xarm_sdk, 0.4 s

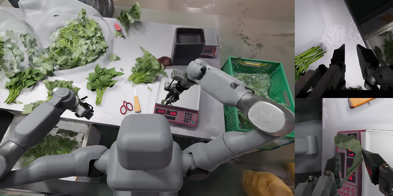R 360 -116 212, -9 38 -92, 99 0 -10, 35. L 295 358 140, 14 -6 -99, -79 59 -15, 19. Camera -86 -6 1095, 47 1 -88, 2 -100 0
right.set_servo_cartesian([359.6, -115.5, 212.3, -173.7, -22.5, 87.4])
right.set_gripper_position(335)
left.set_servo_cartesian([295.0, 357.6, 139.5, -171.3, 2.0, -126.2])
left.set_gripper_position(182)

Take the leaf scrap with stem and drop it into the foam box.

right.set_servo_cartesian([382.8, -54.3, 203.9, -171.1, -31.8, 88.8])
right.set_gripper_position(290)
left.set_servo_cartesian([321.4, 302.8, 156.4, -165.4, 1.0, -133.4])
